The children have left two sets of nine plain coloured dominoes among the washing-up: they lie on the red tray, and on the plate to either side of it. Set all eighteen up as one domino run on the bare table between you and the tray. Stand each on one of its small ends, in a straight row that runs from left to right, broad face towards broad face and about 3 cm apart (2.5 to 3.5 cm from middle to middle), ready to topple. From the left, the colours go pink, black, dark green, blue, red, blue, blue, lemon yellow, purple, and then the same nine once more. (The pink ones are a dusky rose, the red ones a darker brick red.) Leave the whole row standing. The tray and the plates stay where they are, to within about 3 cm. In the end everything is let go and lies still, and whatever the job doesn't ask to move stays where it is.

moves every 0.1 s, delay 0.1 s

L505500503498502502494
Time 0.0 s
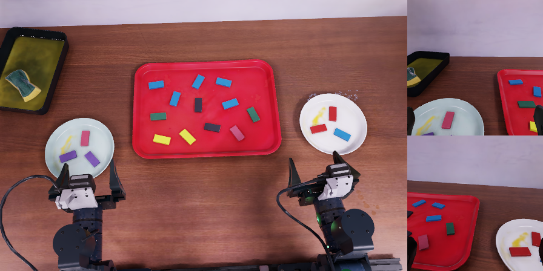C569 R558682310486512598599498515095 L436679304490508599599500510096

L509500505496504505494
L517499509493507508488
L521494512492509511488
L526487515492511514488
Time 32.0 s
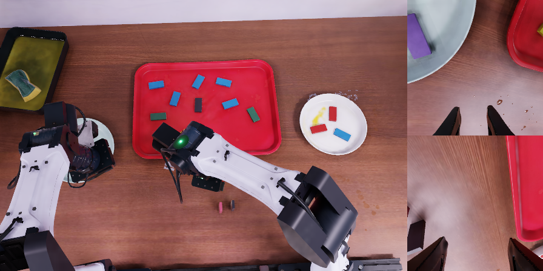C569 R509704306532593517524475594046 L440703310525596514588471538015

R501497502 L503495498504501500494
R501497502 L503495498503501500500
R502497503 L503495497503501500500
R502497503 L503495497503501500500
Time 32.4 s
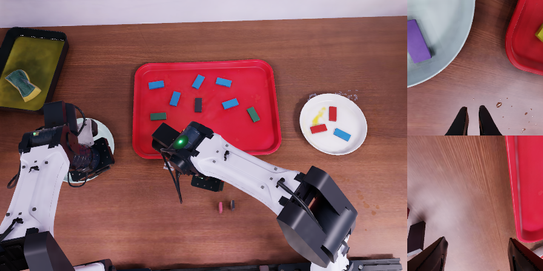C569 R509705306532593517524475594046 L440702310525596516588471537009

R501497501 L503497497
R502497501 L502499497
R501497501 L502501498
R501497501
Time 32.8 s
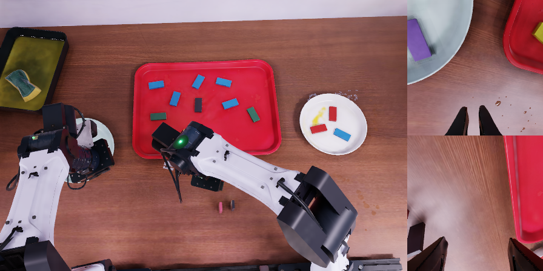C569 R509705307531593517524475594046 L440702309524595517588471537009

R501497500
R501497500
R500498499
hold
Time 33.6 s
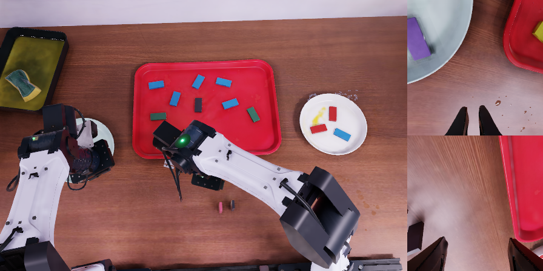C569 R510704308529594518526474593042 L440702309525595517588471537036

R510496516505506510500 L492497506494496501518
R513496520506508512500 L487496511493495501500
R515497523506509515500 L481496517492493503500
R517499524507510517500 L477497518490492504500
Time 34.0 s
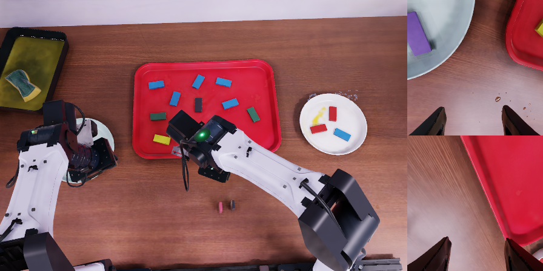C569 R514702317516595527540469586041 L439701311525596510587473541045

R517501524507510518500 L473499518489491504500
R517502524506509518500 L472501519489491505500
R516504523506509518500 L471504519489491505500
R515505523506509519500 L471507518489491505500
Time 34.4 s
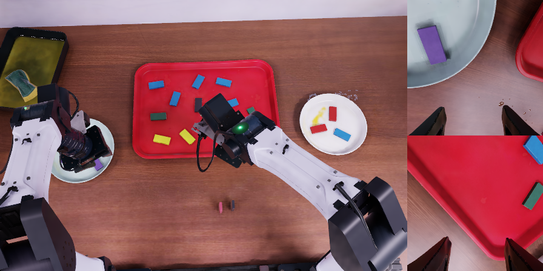C569 R520702327503593538556467576041 L434701315523597500585479548045

R514506522506509519500 L471511517489491504500
R513507523505509520500 L471514516488492504500
R513509523505509520500 L474518514488493503500
R512511522505509521500 L477522512487494503500
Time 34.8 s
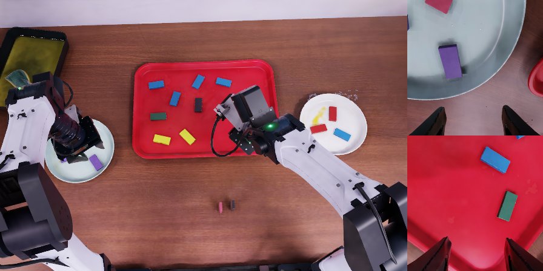C569 R526703338490586550571471564041 L428705319523597489582487555045

R511513521505509521500 L481523508488495502500
R510514521505509522500 L484524507489496502500
R508518518504509521500 L486519505491496502500
R506525513502508519500 L488515504493497502500
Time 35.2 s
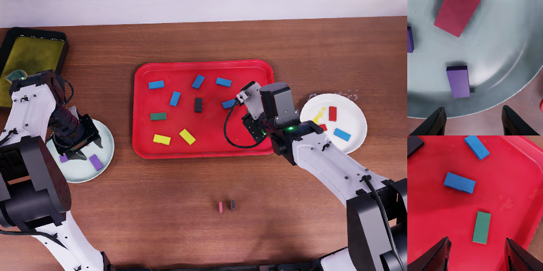C569 R532703349479573565583479551041 L426712321524595479581492558045

R503531507498506516500 L489511503495497502500
R501533502496505514500 L489508503497497503500
R500529500497504513500 L490505502497497503500
R499526498497504511500 L490504502497497503500
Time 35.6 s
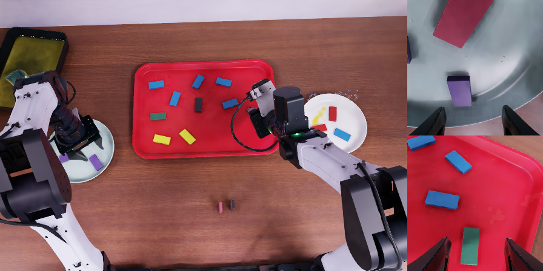C569 R534708353473565571589488544041 L426714321524594477581494559045

R498525497495503509500 L490504503498497503500
R498524497495502507500 L490504503498498502500
R498523497496502506500 L490504502498498502500
R498524496495501505500 L492504501498498502500
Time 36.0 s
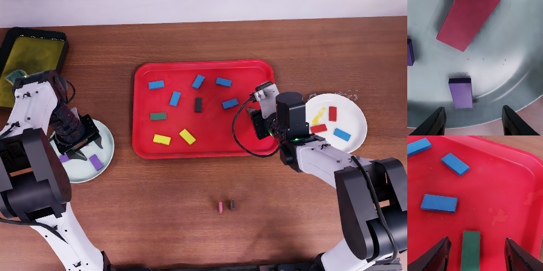C569 R534710353472562573591492542041 L425715321524594476580495559045

R498524496495501505500 L495502500
R498521496495501504500 L498501501
R498518496495500503500
R497515496495500503500
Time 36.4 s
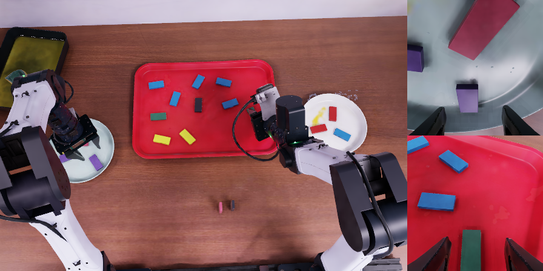C569 R534713353471562573591494541041 L423715322523594476580497560045

R497514496495500503500
R497514496495500502500
R497514496495500502500
R498511497497499502500
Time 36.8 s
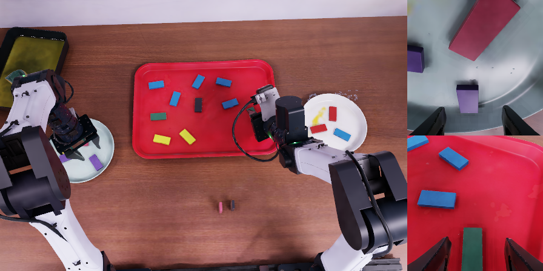C569 R534715353471563572591496540041 L423715322523594476580497561045

R498506498
R499503499
hold
hold
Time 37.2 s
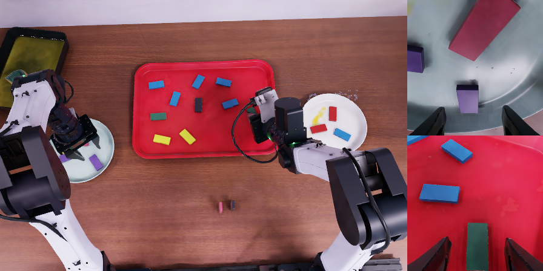C569 R533716352469564570591498541041 L423715321523594476580497561045

hold
hold
R501509499498501499505 L499507497497500499500
R502517497495501498505 L498515495495499498500
R502519496495501498500 L499518494494499498500
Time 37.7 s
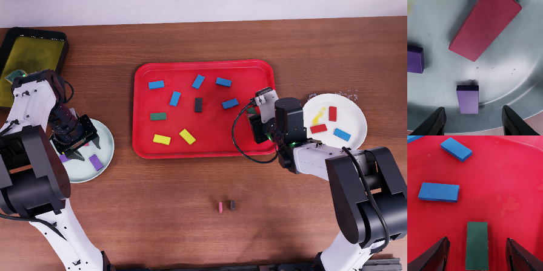C569 R533719352470566569591499541045 L423717321523593473579498561045

R502516497496501498500 L500516494494500498500
R502510498497501499500 L500509497497500499500
R501505499 L500505499
R501504500
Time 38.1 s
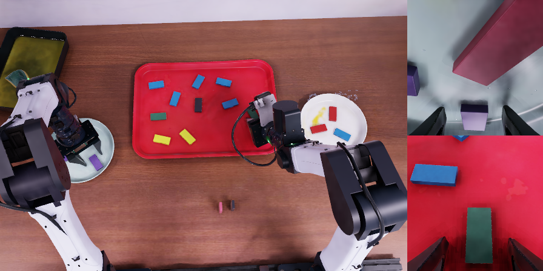C569 R534722351470568567591499541045 L423721319525591468579500561045

R501504500
R501504500499500499494 L500502499500500500494
R501504500499500499494 L500502499500500500494
R502504500499500498488 L500502499500500500488
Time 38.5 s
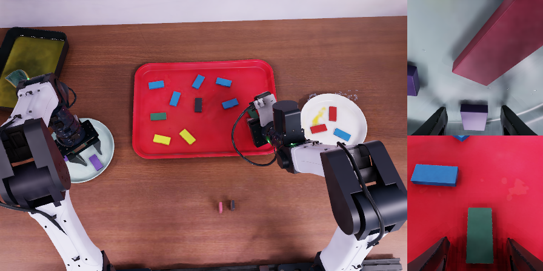C569 R533722351469568567591500541040 L423721319525591468579499561040

R502504500499501498488 L500502499500500500488
R503502501499501498488 L500501499500500500488
R503501501500501498488 L499500499500501500488
R503491504502501499488 L498493501502501501488
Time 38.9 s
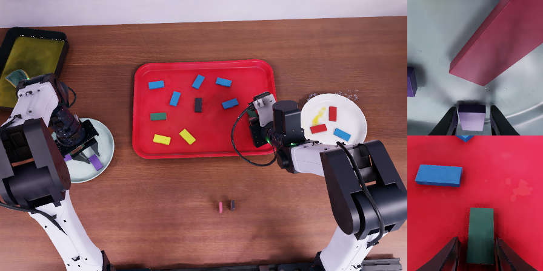C569 R533722350468568566591501542021 L424721320526591469579498562021

R502482506505501499489 L497486504505501502488
R502477505506501499490 L497480503506501503489
R503472504507502500494 L498474502508501503494
R502466502505504502494 L502463500510502503494
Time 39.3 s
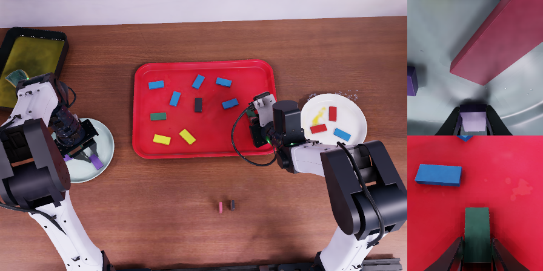C569 R533721350469568567591500542019 L423719320524593472579498562020

R501463499502506504494 L506456496511503502494
R500464496498508506504 L516455489512507500504
R498465497497510508500 L525458483512511497500
R497463501498511509500 L530461480512513495500
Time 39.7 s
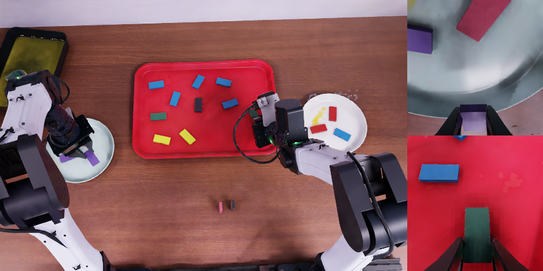C569 R535718346472573562593506535019 L424708318522596481580494559020

R495460502499512511500 L538468480514516493500
R493457501499512511500 L543473479515517492500
R492460503500510510500 L537479483513515493500
R491461501499511511500 L538482483514516492500
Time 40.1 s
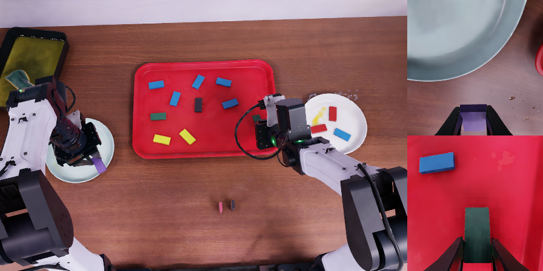C569 R536715342474578557596515522019 L434700311524597489587484546020

R491462497497513512500 L540485482516518491500
R491462493495514513500 L544486479518521490500
R491461494495515513500 L545485480519522489500
R491464493495515514500 L543488480519523489500
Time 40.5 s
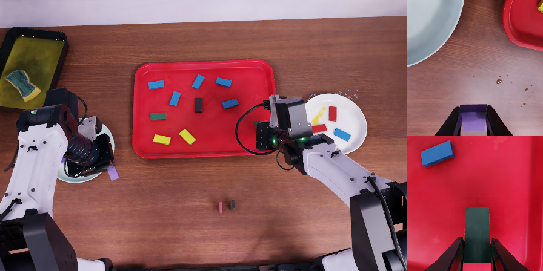C569 R536712336476584548597525506019 L444698306528596501592472527020

R490467492495515514500 L542491480518523489500
R490469490494515514500 L541493481518523489500
R489470490493515514500 L540494481518523489500
R487470489493515515500 L539495482518523489500
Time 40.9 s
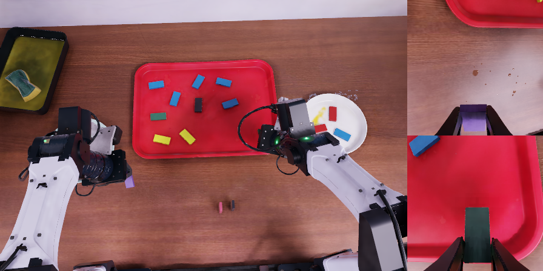C569 R537710329477589539594531485019 L455697302537592512593463502020

R486471489494514516500 L538495482518523489500
R486472488493514516500 L537496482518524488500
R486474487493514516500 L537496481517524489500
R486476487492514515500 L536497481517524489500
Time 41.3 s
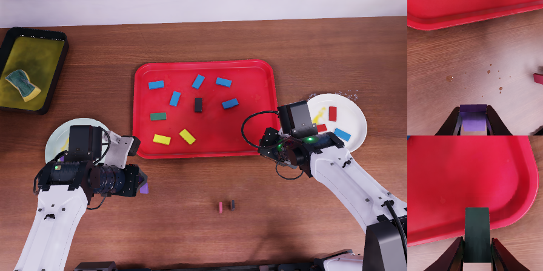C569 R536709321473592528585536462019 L465697298549585521586457472020

R487477487492515515500 L535497482518524489500
R487478486491515515500 L533498482518524489500
R487479485492515515500 L533499481518524489500
R488481484491515515500 L533499481517524489500
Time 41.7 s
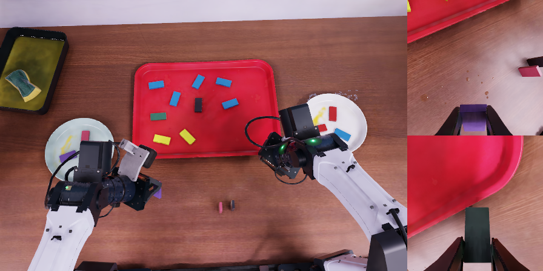C569 R535708315469593520576537446019 L472698296558577525576458451020

R489484482490515515500 L532500481517525489500
R489489478488515515500 L531500481517525489500
R490492476487515514500 L530501480517525489500
R491494475486515514500 L529501480518525489500
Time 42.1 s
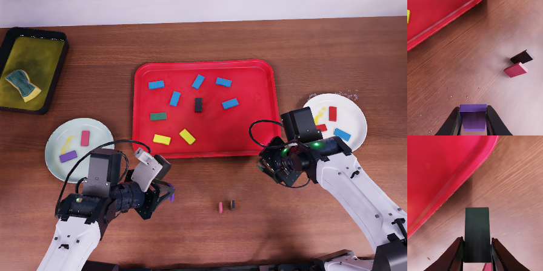C569 R533706309461591513562536431019 L480700294569567525561464429020

R491494476487516514500 L528501480518524489500
R490494476487516514500 L527503479517524490500
R490494475486516514500 L526505479516525490500
R489495476486516514500 L524507479515525491500
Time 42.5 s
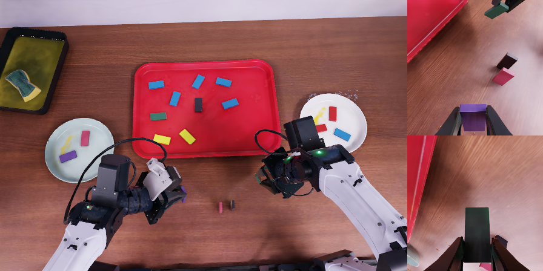C569 R531708302454588506546530417019 L487701293579556523542477412020

R488497476486516514500 L523507479516525491500
R487498477486516514500 L522507479517525490500
R486499480486516514500 L521507479517525490500
R485500482486516514500 L521510478513522491500
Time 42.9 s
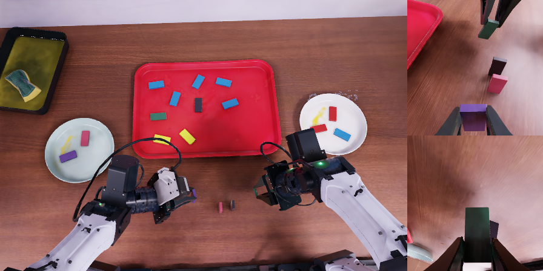C569 R529710294446584500529519406019 L493705292587547516522492403020

R485501484487514514500 L520511479511519493500
R488498488490511512500 L515509480506514495500
R489497491492509510500 L511509482502510496500
R490497494494507509500 L509507484501507497500
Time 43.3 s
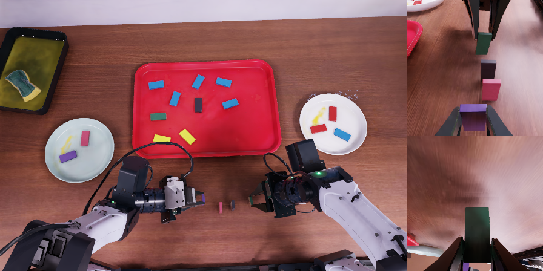C569 R527713290439579498515509401019 L498709291590542510510502401020

R491498495495506508500 L508508485499506497500
R491498495496505507500 L507508485498505498500
R493498496497504506500 L505506486497504498500
R493499496497503505500 L505505487496503499500
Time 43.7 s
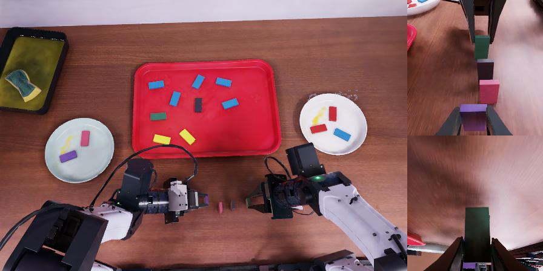C569 R526714290435576498508505400019 L500711290591540508508503400020

R493501496497502505500 L504506488497503499500
R493503496498502505500 L505507489497503499500
R493501496498501504500 L503506489497503499500
R494498496499500504500 L502503488497503499500
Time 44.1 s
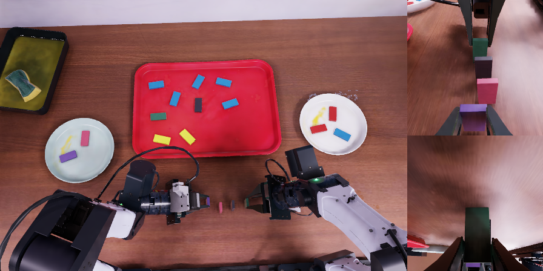C569 R525716290433574499504502400019 L501714290591540508507502400020

R495497495499499503500 L502500489498503499500
R496497496 L502499489499503499500
R496497496 L502499490499503499500
R496497496 L502499490499503499500
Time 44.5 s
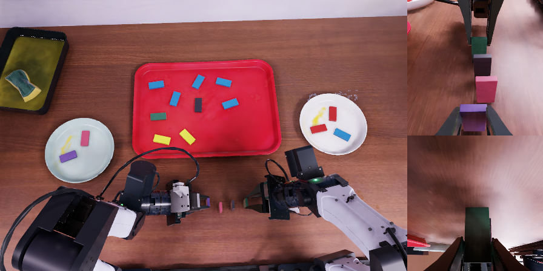C569 R525716290433574499504502400019 L501714289591541507507502400020

R497497496 L502498492
R498497498 L502498494
R498497499 L501497497
R498497500 L501497499
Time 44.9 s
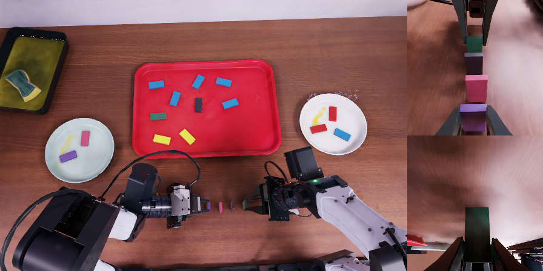C569 R524716288432573497505501400019 L501714287591540505506501400020

R499498501 L501497499
R500499502 L501498500
hold
hold
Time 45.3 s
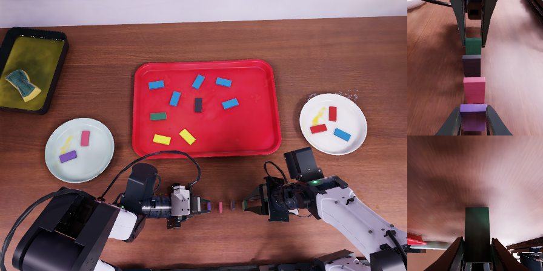C569 R524715288431573497505502400019 L501714287592540505505501400020

hold
R500501500 L499500500499500500500
R500503499499500499500 L498502499
R501504498 L498503499499499501500
R501505497497500499500 L498504499
R501505497497500499500 L498504499
